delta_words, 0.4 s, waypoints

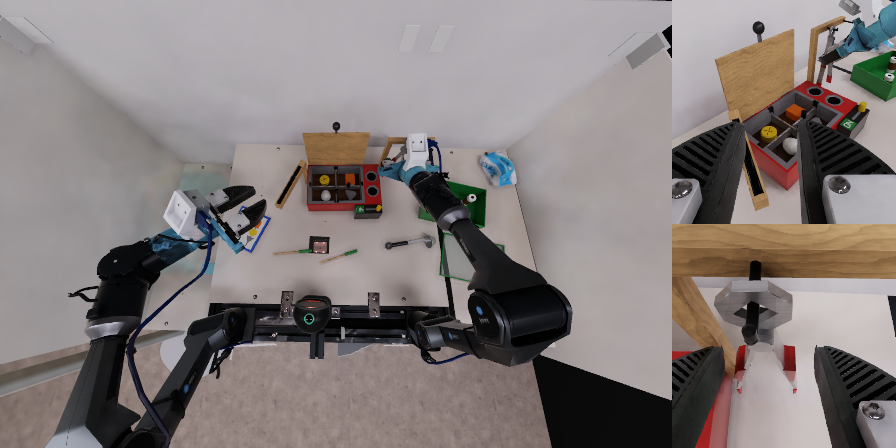R 210 560 371, 0 66 75, 100 -3 3, 57. L -177 424 183, 70 28 66, 69 1 -73, 32. Camera 691, 1 96 28, 100 -1 0

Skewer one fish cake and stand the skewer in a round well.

R up 13 near 47 tipnear 6 cw 5 tipleft 4 open 1 L tipaway 0 open 1
